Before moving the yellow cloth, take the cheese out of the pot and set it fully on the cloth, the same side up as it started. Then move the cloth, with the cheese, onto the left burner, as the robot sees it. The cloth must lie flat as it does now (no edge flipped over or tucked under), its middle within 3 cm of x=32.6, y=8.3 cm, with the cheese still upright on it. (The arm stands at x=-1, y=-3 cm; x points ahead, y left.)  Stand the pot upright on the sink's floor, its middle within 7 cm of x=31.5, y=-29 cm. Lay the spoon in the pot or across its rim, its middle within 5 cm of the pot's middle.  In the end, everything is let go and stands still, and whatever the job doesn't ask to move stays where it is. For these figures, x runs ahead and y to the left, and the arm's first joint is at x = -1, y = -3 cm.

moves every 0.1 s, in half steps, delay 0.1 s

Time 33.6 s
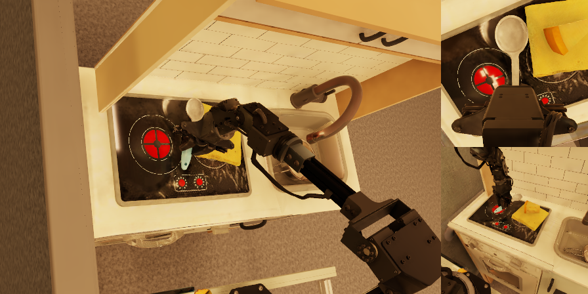C551 R600662308501600498403502522018

R500496503
hold
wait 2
R510492493500498500490
R516486487
R535480475500482500490
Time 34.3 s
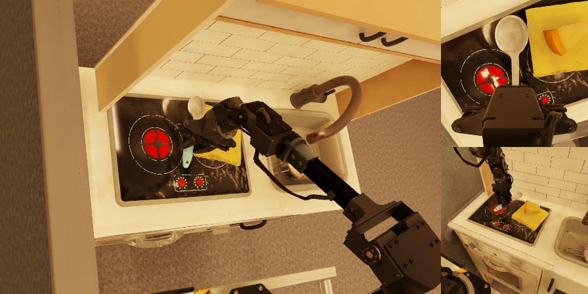C551 R600660309500600500402500522018

R551482463498470499490
R560480459498472499490
R567480461500476500490
R570488466499478502490
R574492472502478501490
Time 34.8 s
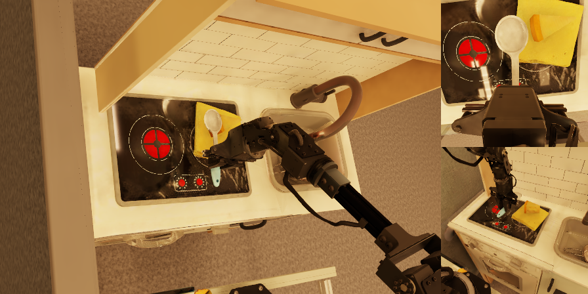C551 R611655300501600499400501494018

R578500479502492501490
R580506483499502502490
R580512491
R579516495502506501490
R580520498502508501490
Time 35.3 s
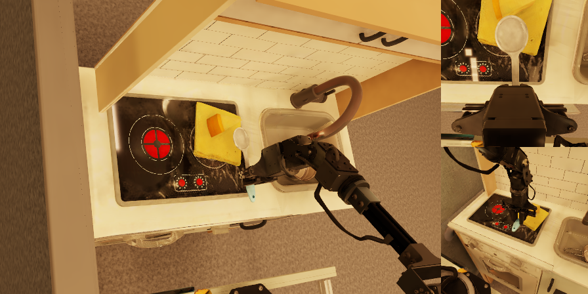C551 R628655295501600497401500483018

R578522497500508500490
R579524499499508502490
R579524502499506502490
R580526508
R578522514500504500490
